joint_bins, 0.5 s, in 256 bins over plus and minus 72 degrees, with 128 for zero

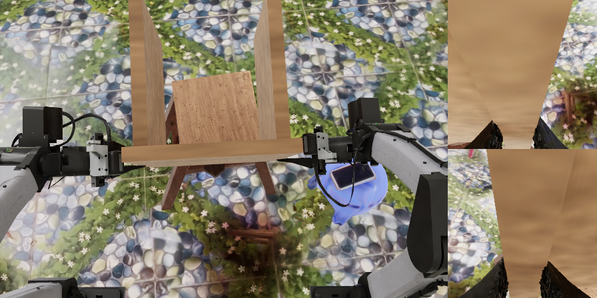R joints 1 100 56 -35 -74 -99, 307 -143 563, 4 96 -28, 94 5 33, 25. L joints 0 78 49 -36 63 83, 273 160 609, 19 -89 -41, -94 -5 -33, 25. Camera -4 -7 1288, 41 -1 -91, 0 -100 1

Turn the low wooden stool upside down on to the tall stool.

129 142 138 148 128 131 0 128 140 128 155 126 128 0
